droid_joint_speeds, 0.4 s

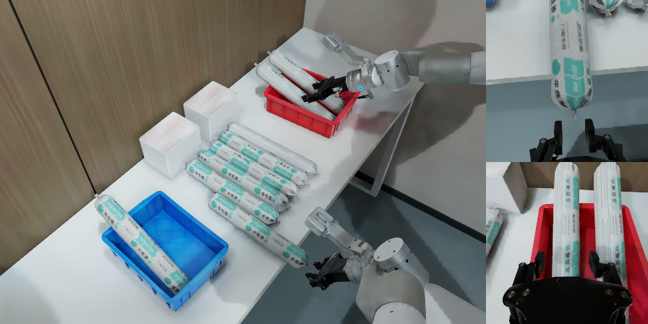R joints 62 33 -74 -52 80 19 -14, 708 -262 105, 79 7 -61, 9 -100 0, 59. L joints -66 45 111 -110 -108 -7 56, 408 170 20, 59 -1 -81, -1 -100 1, 26. Camera 243 628 919, 42 -51 -75, -78 -63 -1

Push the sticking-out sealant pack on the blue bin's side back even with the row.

[0.00, 0.00, 0.00, 0.00, 0.00, 0.00, 0.00, 0.16, -0.02, -0.07, -0.03, 0.16, -0.06, 0.07, -0.08, 1.00]
